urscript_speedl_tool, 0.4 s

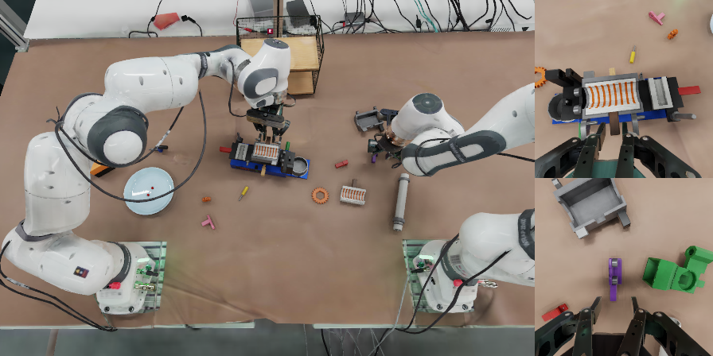R 397 1002 436, 2 100 3, 99 -1 -16, 47. L -13 952 490, -6 94 -34, -97 3 26, 25. Camera 1055, -2 94 33, 100 2 0

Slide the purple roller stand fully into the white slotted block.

speedl(in_tool([0.000, 0.000, 0.031, 0.00, 0.00, 0.01]), a=5) # right
rq_move(110) # right
speedl(in_tool([0.000, 0.000, 0.000, 0.00, 0.00, 0.00]), a=5) # left
rq_move(177) # left
